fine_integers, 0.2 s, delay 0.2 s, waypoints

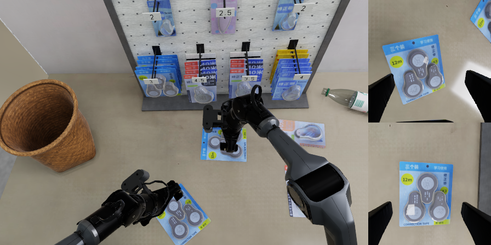R 415 -14 103, 11 25 -96, 99 -1 11, 99. L 182 155 113, 29 -24 -93, 53 -76 36, 99. Camera 4 -2 927, 48 13 -87, 8 -99 -11
41537,-1365,10340,-21312,-21351,-3863,9928,18236,15451,11321,26647,8680,2965,9931

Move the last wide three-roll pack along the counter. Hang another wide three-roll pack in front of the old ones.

41572,-1393,10628,-21213,-21438,-3831,9976,16548,13088,10253,26294,9993,2002,9977
